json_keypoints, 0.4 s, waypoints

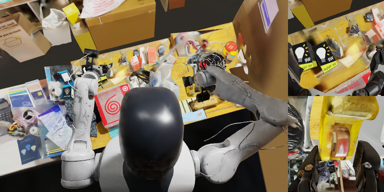R 453 -254 167, 30 19 -94, -28 95 10, 59. L 559 240 215, 79 -14 -59, -16 -99 2, 120. Camera -12 0 1351, 31 0 -95, -3 -100 -1
{"right": {"points": [416.8, -276.5, 278.8, 463.8, -292.0, 162.5, 441.4, -216.2, 170.5]}, "left": {"points": [464.0, 256.0, 285.9, 548.5, 170.4, 216.2, 570.3, 308.9, 213.7]}}

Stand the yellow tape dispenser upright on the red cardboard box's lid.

{"right": {"points": [413.4, -267.0, 322.6, 457.4, -266.6, 209.0, 445.7, -226.8, 212.2]}}
